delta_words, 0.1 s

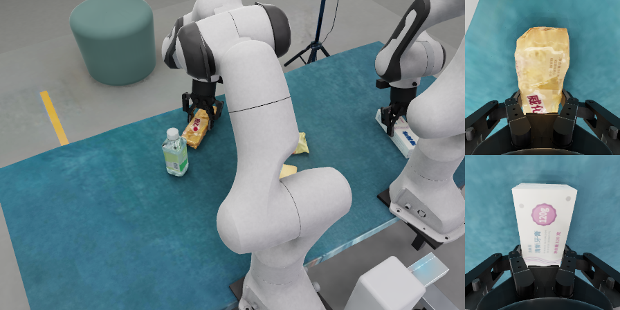R 538 928 960, 10 94 -33, 95 1 30, 54. L -104 930 995, -12 94 -33, 93 0 -36, 58. Camera 955, 0 74 68, 100 0 0

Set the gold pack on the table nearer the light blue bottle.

R right 0 close 40 L right 2 up 55 near 3 ccw 3 tipright 1 close 40
